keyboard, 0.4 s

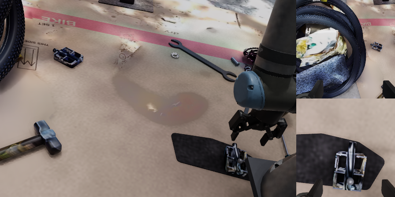R 426 605 563, 0 100 0, 100 0 -4, 88. L -482 -40 621, 2 88 48, 100 0 -4, 87. Camera 708, 14 66 74, 98 -20 0

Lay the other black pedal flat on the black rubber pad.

R> d2 r22 w6 q4
